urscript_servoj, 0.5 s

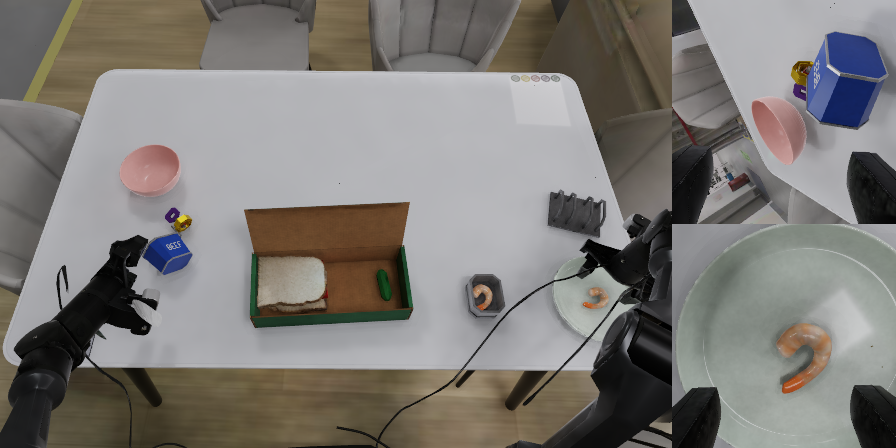R joints -35 111 -84 2 63 4, 325 -522 75, 6 -5 -100, -65 -76 0, 65. L joints 26 76 -31 85 -31 46, 341 336 158, 84 -15 -52, -41 44 -80, 67. Camera -3 -5 896, 49 -1 -87, -1 -100 1
servoj([-0.6133, 1.9388, -1.4731, 0.0384, 1.0978, 0.0716]) # right
rq_move(57) # right
servoj([0.4514, 1.3182, -0.5484, 1.4882, -0.5406, 0.8015]) # left
rq_move(50) # left

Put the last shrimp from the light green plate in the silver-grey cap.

servoj([-0.6533, 1.9427, -1.4974, 0.0216, 1.0890, 0.1736]) # right
rq_move(61) # right
rq_move(48) # left
